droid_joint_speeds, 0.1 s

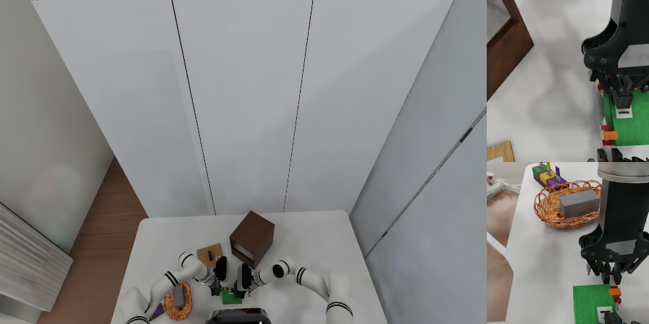R joints 47 99 -143 -68 93 40 -58, 305 32 61, 1 62 -78, 100 -2 0, 0. L joints -44 -103 121 72 122 75 230, 323 99 45, 0 -24 -97, -100 1 0, 9. Camera -48 -35 1271, 69 -1 -72, -4 -100 -3

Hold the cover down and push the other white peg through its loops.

[0.00, -0.01, 0.00, -0.01, 0.00, 0.00, 0.01, 1.00, 0.00, 0.01, 0.00, 0.01, 0.00, 0.00, -0.01, 1.00]
